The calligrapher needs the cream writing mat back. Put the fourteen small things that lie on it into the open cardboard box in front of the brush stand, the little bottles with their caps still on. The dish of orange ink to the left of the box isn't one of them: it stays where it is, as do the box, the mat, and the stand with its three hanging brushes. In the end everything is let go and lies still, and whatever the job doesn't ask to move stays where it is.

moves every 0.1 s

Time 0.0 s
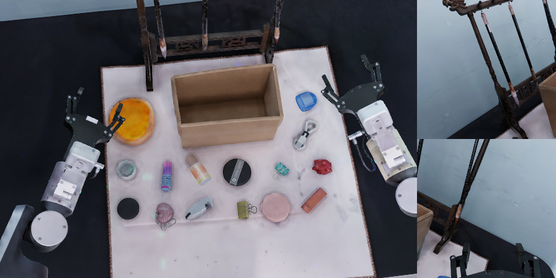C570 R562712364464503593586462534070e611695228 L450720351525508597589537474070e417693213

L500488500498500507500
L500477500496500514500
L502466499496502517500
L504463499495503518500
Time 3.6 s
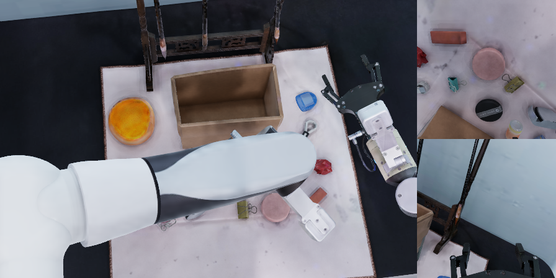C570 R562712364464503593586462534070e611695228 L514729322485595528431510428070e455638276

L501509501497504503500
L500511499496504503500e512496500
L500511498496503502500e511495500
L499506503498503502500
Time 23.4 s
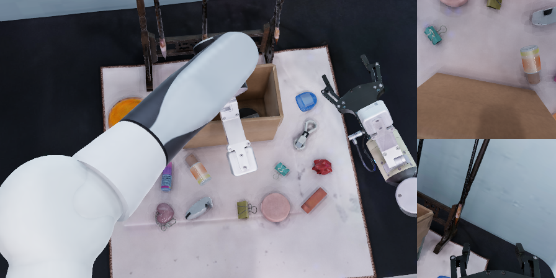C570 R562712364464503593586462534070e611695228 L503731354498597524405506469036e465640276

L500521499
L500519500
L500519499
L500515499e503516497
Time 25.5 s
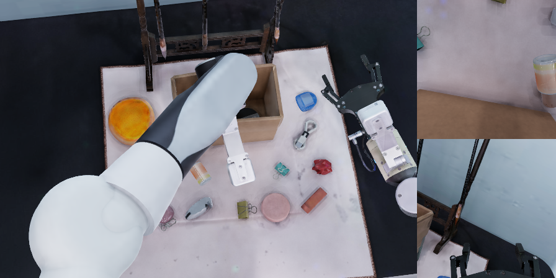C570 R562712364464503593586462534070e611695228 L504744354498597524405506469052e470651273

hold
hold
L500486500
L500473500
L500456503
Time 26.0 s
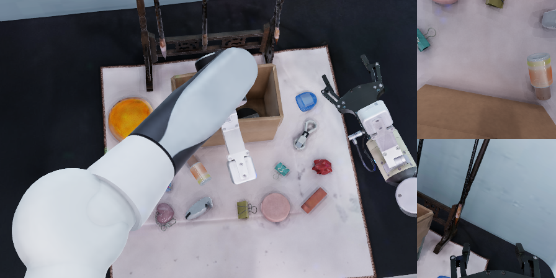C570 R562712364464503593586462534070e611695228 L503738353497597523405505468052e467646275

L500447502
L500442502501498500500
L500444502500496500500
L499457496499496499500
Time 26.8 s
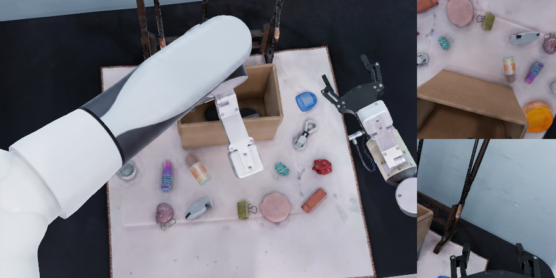C570 R562712364464503593586462534070e611695228 L499710344495598521408504460052e449627275

L486495474499497499500
L484500470499497500500e476480493
L482502467498496500500e477477491
L487500482
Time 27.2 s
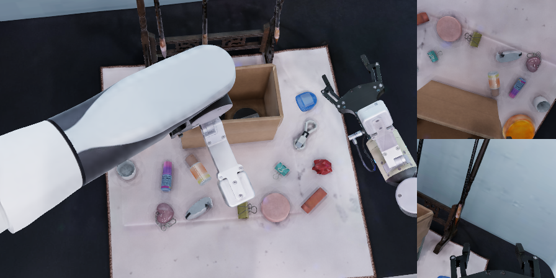C570 R562712364464503593586462534070e611695228 L494710332495598518411504455052e439621272

L489505483499498500500
L488511476499497500500
L483514469499497501500e485487492
L490508482e495485495
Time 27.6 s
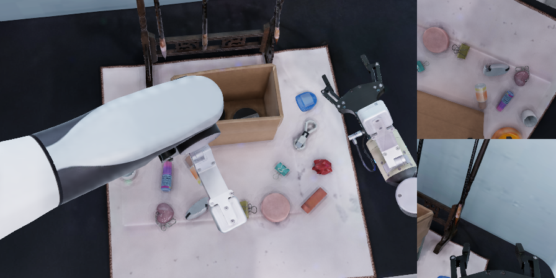C570 R562712364464503593586462534070e611695228 L489714323494598517412503452052e434618270

L489510484499498501500
L488517479499496500500
L486522472498496500500
L491515482e495498498
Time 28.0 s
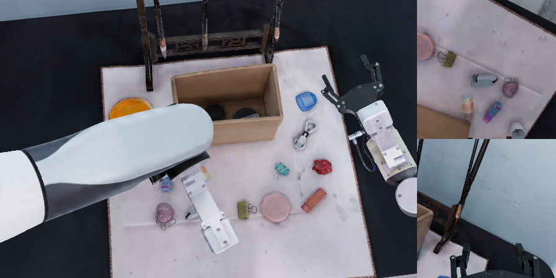C570 R562712364464503593586462534070e611695228 L485720315493599515415502448052e430617268

L492517483498498500500e497499499
L490519482499497500500
L489521479498497500500
L491518481
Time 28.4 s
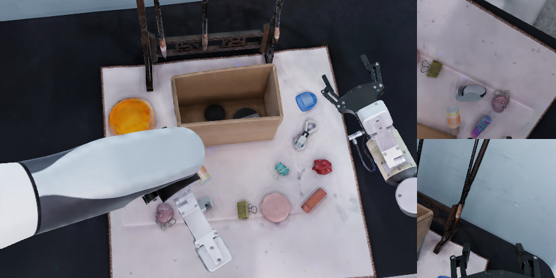C570 R562712364464503593586462534070e611695228 L482726308493599514417501444052e429618267

L494516486499498500500
L495514489
L496512492499499501500
L497510493
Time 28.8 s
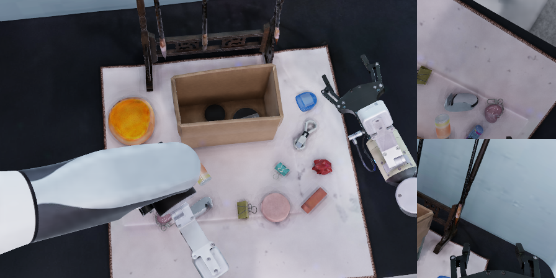C570 R562712364464503593586462534070e611695228 L480731305492599513418501443052e427620267

L498509494499499500500e495511500
L499509494e494512500
L499509493
L499508494
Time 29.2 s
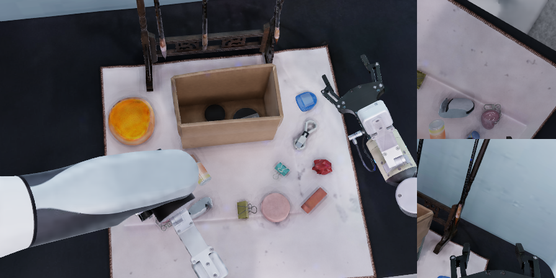C570 R562712364464503593586462534070e611695228 L479733303492599512419500442052e426623267

L499506496499499500500
L499504497
L499503498
L499502499
L499502499
L499502499
L500502499
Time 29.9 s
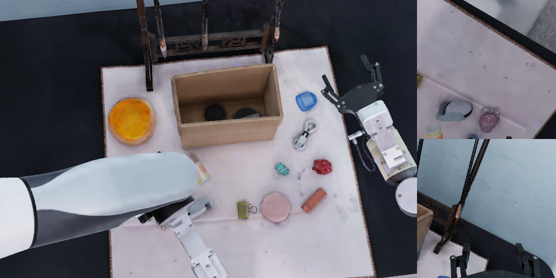C570 R562712364464503593586462534070e611695228 L479735302492599511419500441052e426624267

hold
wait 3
L500510500
L500517500
L500519499
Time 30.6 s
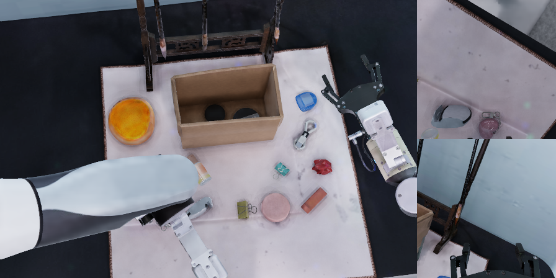C570 R562712364464503593586462534070e611695228 L479738302492599511419500441052e427626268

L500513500
L500511500e498513500
L500509501e497513500
L501509499
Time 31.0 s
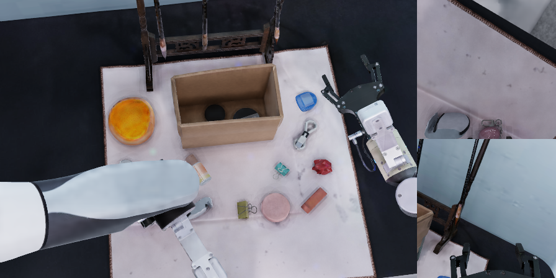C570 R562712364464503593586462534070e611695228 L479743302491599511419500441052e427631269

L500507500
L501507501
L500508501
L500507501
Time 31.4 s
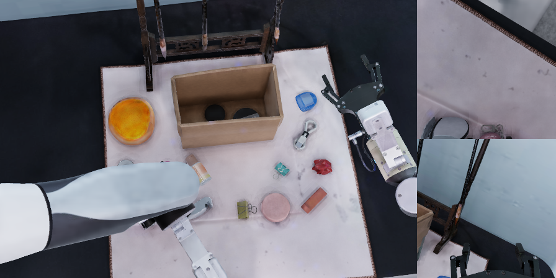C570 R562712364464503593586462534070e611695228 L479746302492599511419500441052e427633269

L500504500
Le497505499
Le497504499
hold
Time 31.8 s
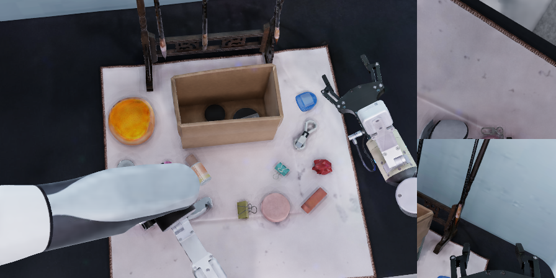C570 R562712364464503593586462534070e611695228 L479747302491599511419500441052e427634269

hold
hold
L500499501501500500460
L501498501501500500460
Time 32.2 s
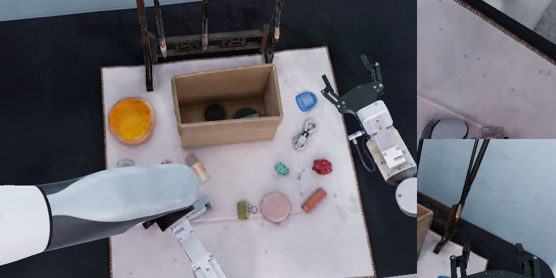C570 R562712364464503593586462534070e611695228 L479747302491599511419500441038e427634269

L501499500500501500460
L501499500500500500467
L500499501500500500467
L500499501500500500467
L501488501
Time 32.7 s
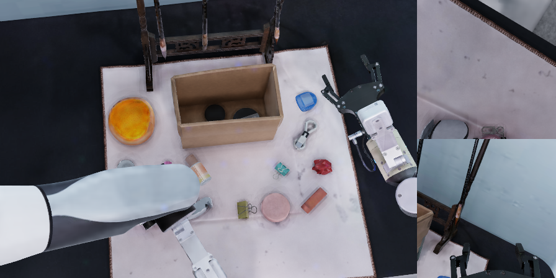C570 R562712364464503593586462534070e611695228 L479746301491599511419500441034e427633269

L501476503
L509464513500505498490
L514459521500508497490
L518457530501508497490
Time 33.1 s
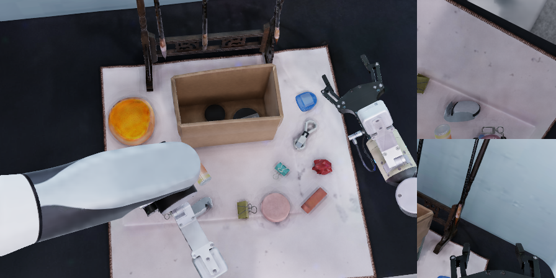C570 R562712364464503593586462534070e611695228 L483733306495599510415501448034e426627268

L521457534501509497490
L524458536501509496490
L524459536501509496490
L525462537501509497490
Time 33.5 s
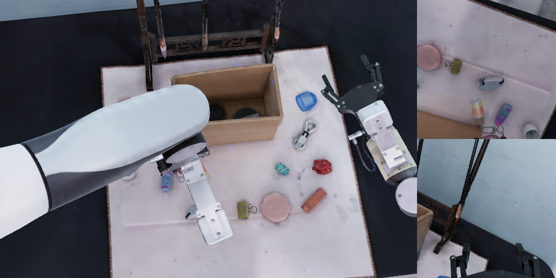C570 R562712364464503593586462534070e611695228 L490719318500599511409505458034e431622269

L526463539501509497490e530484506
L525472535501508497490e531487506
L521479533502506498490
L520485529501506498490
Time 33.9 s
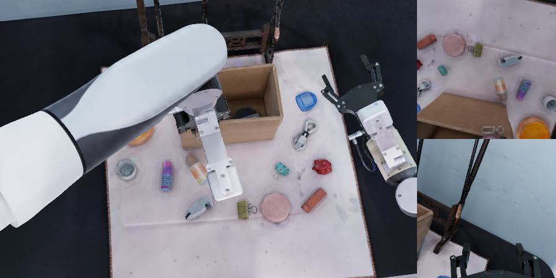C570 R562712364464503593586462534070e611695228 L500706334506599512405509470034e443619273

L521495529501506498490
L522504529501506498490
L518507522500505498490
L513512515500504498490
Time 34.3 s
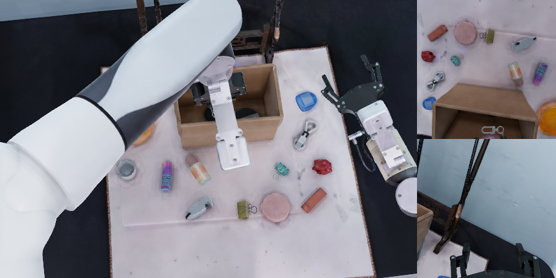C570 R562712364464503593586462534070e611695228 L506707345510599512403512478034e454624275

L510519512500504498490
L506530505500505498490
L503537501500505499490
L499533498500504499490
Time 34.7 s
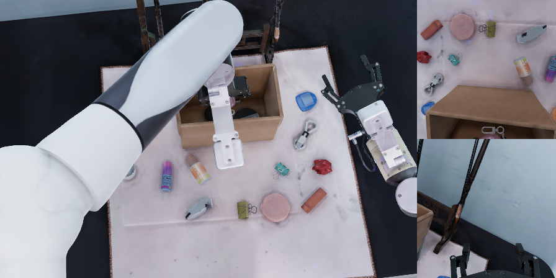C570 R562712364464503593586462534070e611695228 L509717347513598513402515485034e459631276

L500533498500504499490
L499536498499503499490
L500538497499502500490
L500526498
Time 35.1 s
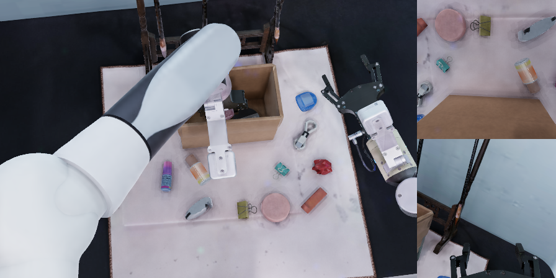C570 R562712364464503593586462534070e611695228 L508728348514598513402516488034e461638276

L500521498e503519498
L500519499e503519498
L503520496
L502516498
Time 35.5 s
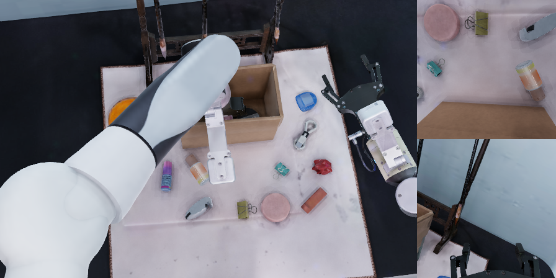C570 R562712364464503593586462534070e611695228 L508736347514598512402516489034e462644276

L501513498
L500511498
L500510499
L500510499
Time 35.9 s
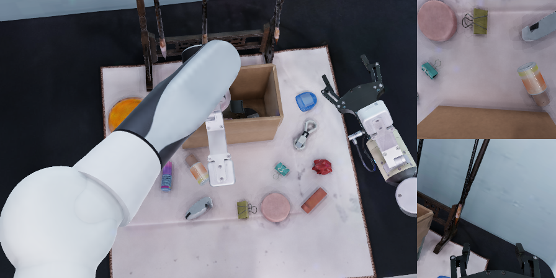C570 R562712364464503593586462534070e611695228 L508740348514598512402516489034e464647275

L500510498
L501510498
L501506498
L501503498
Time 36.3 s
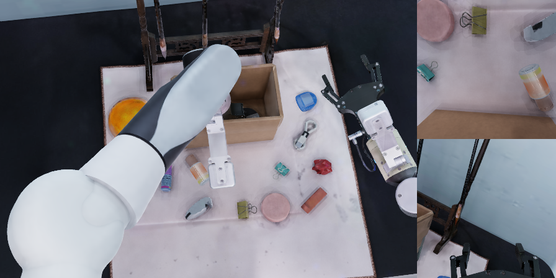C570 R562712364464503593586462534070e611695228 L509742347514598512402516489034e466649275

L500502499
hold
L500502499
L500502498
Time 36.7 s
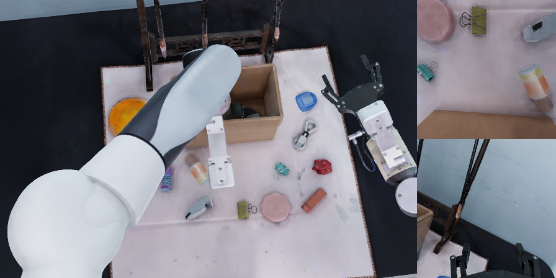C570 R562712364464503593586462534070e611695228 L508742347514598512402516489034e466649275

hold
hold
hold
hold
L500500500500500500514
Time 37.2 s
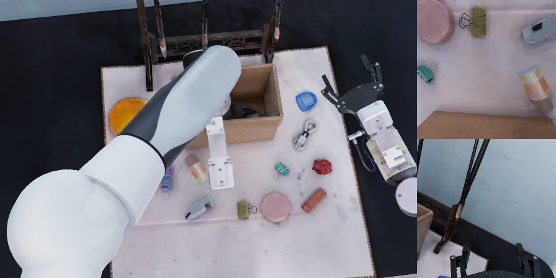C570 R562712364464503593586462534070e611695228 L508743347514598512402516489035e466649275

L500499500500501500509
L500499500500501500508
hold
hold
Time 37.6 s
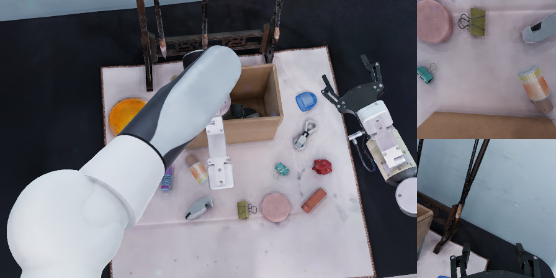C570 R562712364464503593586462534070e611695228 L508743347514598512402516489043e465648275

hold
L500487501
L500474501
L500456503
L500447502
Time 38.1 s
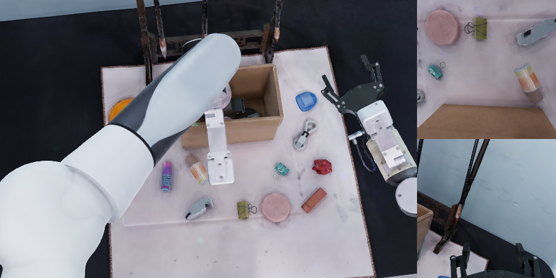C570 R562712364464503593586462534070e611695228 L508732346514598511402515489043e461642276

L500444503500501500500
L500446502500502502500
L496458497500503502500e488482500
L492469493500503501500e481485499
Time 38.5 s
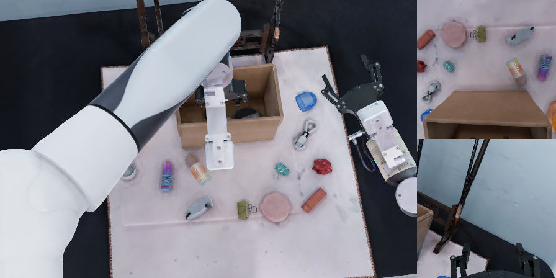C570 R562712364464503593586462534070e611695228 L507715346512599510401512492043e457633276

L483481484499502501500
L477485479499502502500
L477489481499502502500
L477495480499503502500
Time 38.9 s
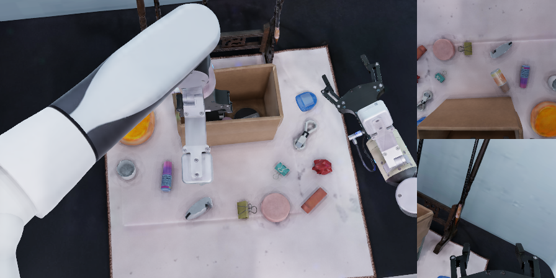C570 R562712364464503593586462534070e611695228 L499709337510599507401510495043e443626274

L475501477499503503500
L472503476499502503500e474483491
L474509478499502502500e479486492
L475515480499503503500
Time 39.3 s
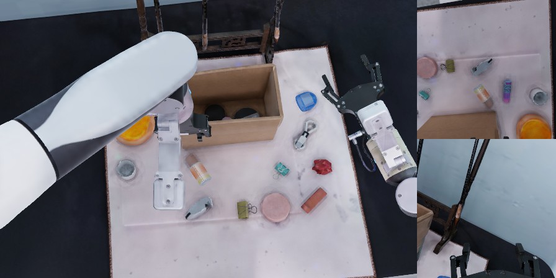C570 R562712364464503593586462534070e611695228 L489712327506600505400506499043e434622271

L477520481498503503500
L483525484498502502500
L487531486498502502500
L490530487498502502500
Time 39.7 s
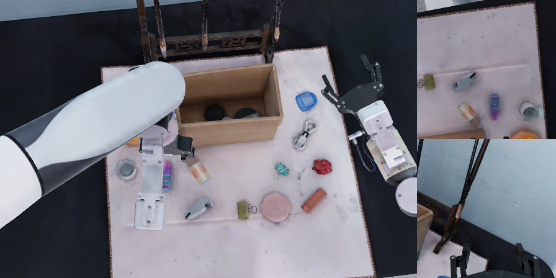C570 R562712364464503593586462534070e611695228 L483722321503600503400503503043e429625269

L493522490498502501500
L495518493
L496517495499501501500
L497515495
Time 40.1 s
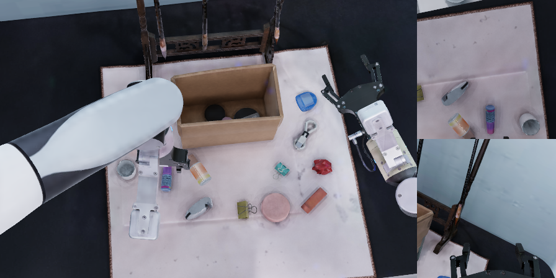C570 R562712364464503593586462534070e611695228 L481728319502600502400502504043e429628269

L498512496499501501500
L498510497
L499509498
L499509498499500501500
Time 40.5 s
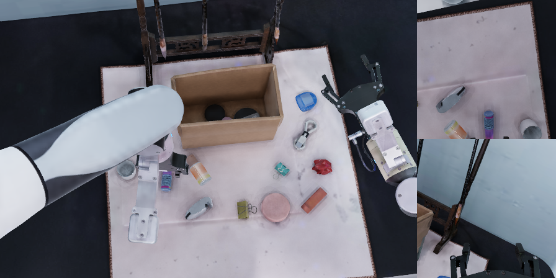C570 R562712364464503593586462534070e611695228 L480732318501600501400501505043e429630270

L499509498
L499508498
L499505499
L500503500
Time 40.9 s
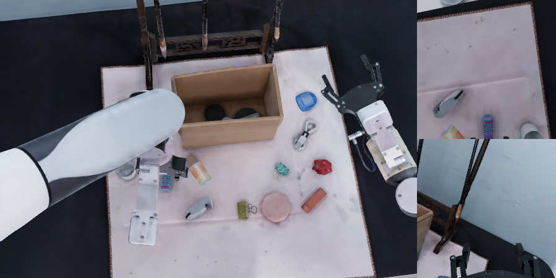C570 R562712364464503593586462534070e611695228 L480734317500600500400500506043e429631270

hold
hold
L500511500
L501519500
L501520498
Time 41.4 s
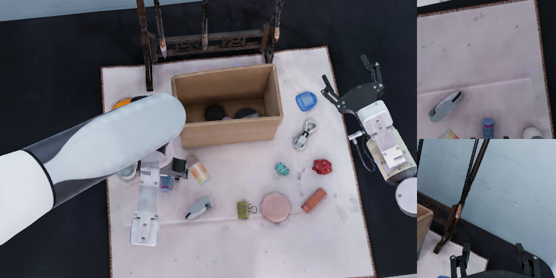C570 R562712364464503593586462534070e611695228 L480739318500600501400500505043e430634270

L501515499
L500512500
L500511500
L500510499
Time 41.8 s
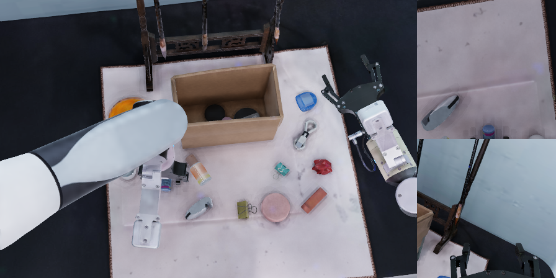C570 R562712364464503593586462534070e611695228 L480743318500600501400500505043e431636271

L500509499
L500508500
L501508500
L501508500
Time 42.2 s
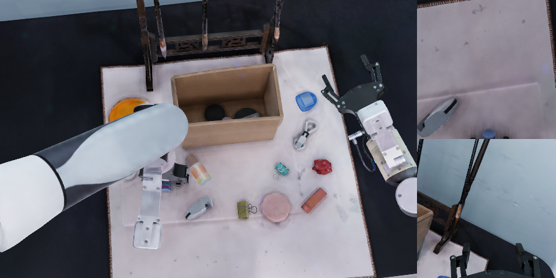C570 R562712364464503593586462534070e611695228 L480746318500600501400500505043e432638271

L501505499
hold
hold
hold
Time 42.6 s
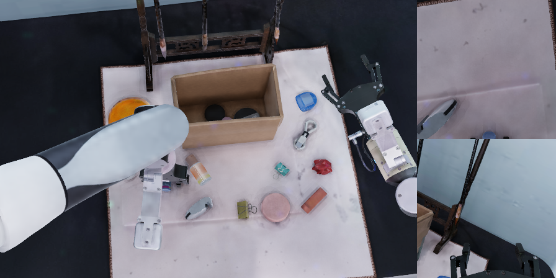C570 R562712364464503593586462534070e611695228 L480747318500600501400500505043e432639271

L500500500499501500460
L500500500499501500460
L500500500500500500470
L500500499500500500483
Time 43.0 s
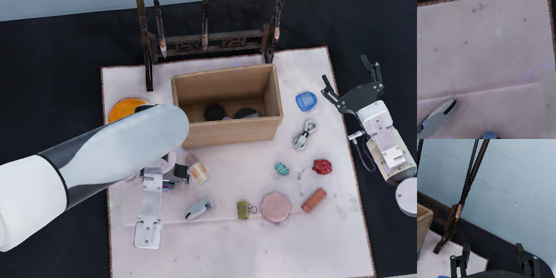C570 R562712364464503593586462534070e611695228 L480747318500600500400500506018e432638271

L500500499500500500483
L500500499500500500483
hold
L500487500
L499475500
L500456505502498500490
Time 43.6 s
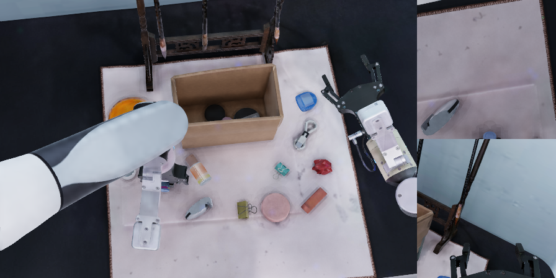C570 R562712364464503593586462534070e611695228 L479741316500600499400500505018e431635271

L501446506503497500490
L504441509504497500490
L505441511504496500490
L509449515504496499490
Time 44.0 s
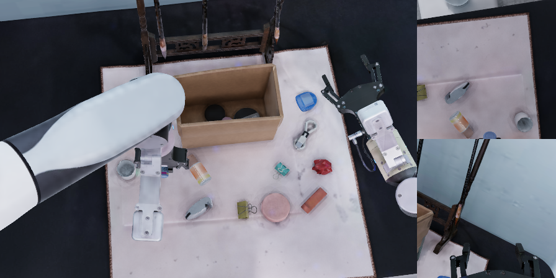C570 R562712364464503593586462534070e611695228 L481720318499600502400499501018e429624269

L512458519504497499490
L517471524503498500490
L522479529503498500490
L521486526502498500490
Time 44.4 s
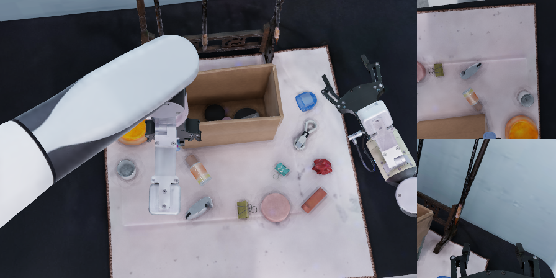C570 R562712364464503593586462534070e611695228 L486711326499600505400500498018e434620270

L521493526502497500490e534495508
L523499528502497500490e539499508
L523498531503498500490
L524505529502497500490
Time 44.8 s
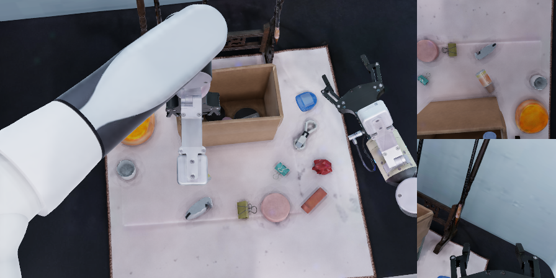C570 R562712364464503593586462534070e611695228 L495709339499600507400500494018e449621274

L524513527501497500490
L516510516
L508519506501498499490
L503528504502497499490
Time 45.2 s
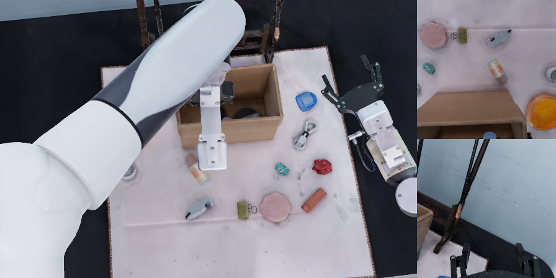C570 R562712364464503593586462534070e611695228 L500715345500600509400500491018e459629276

L501537501
L501538500501498500490
L500535500
L500523499
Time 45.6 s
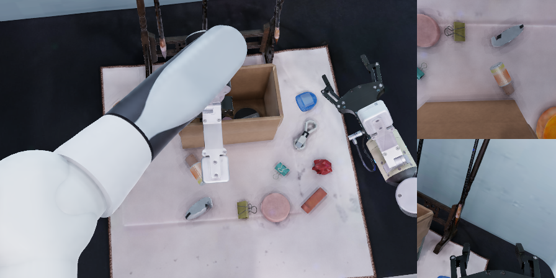C570 R562712364464503593586462534070e611695228 L500728345500599510401501489018e461636276

L500518501
L501517502e503518499
L501518500e503519498
L502515498
